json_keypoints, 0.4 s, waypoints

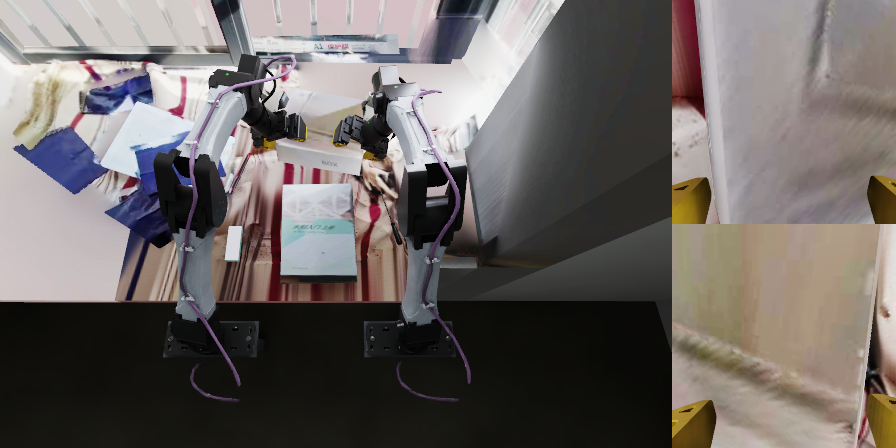R 460 -100 92, 11 44 -89, -13 -88 -45, 74. L 482 67 93, 9 -46 -89, -5 -89 45, 75. Camera -38 -43 863, 35 -2 -94, 0 -100 2
{"right": {"points": [447.3, -152.6, 199.1, 466.3, -58.2, 113.3, 453.7, -141.3, 70.8]}, "left": {"points": [471.6, 121.9, 199.2, 479.6, 24.8, 114.5, 484.3, 109.5, 71.4]}}

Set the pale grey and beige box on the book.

{"right": {"points": [406.1, -129.3, 246.5, 413.1, -24.2, 172.3, 413.3, -102.7, 120.6]}, "left": {"points": [423.7, 98.9, 244.6, 428.6, -5.0, 168.4, 434.2, 74.7, 118.4]}}
